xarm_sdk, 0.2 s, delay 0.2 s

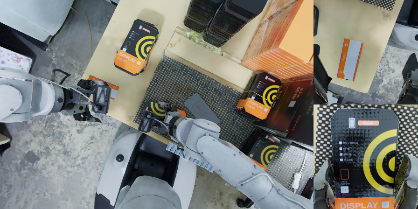R 284 80 10, 5 52 -85, 100 1 7, 92. L 277 273 138, 9 -50 -86, -99 -17 0, 108. Camera 337 107 708, -2 -1 -100, 30 -95 0
right.set_servo_cartesian([283.8, 80.5, 10.5, 175.6, -31.3, 92.7])
right.set_gripper_position(648)
left.set_servo_cartesian([277.0, 272.9, 138.4, -179.8, -30.5, -80.3])
left.set_gripper_position(759)

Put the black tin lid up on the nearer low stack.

right.set_servo_cartesian([284.3, 69.2, 23.0, 175.6, -30.9, 88.6])
right.set_gripper_position(519)
left.set_servo_cartesian([276.9, 272.7, 138.5, -179.9, -30.5, -80.3])
left.set_gripper_position(761)
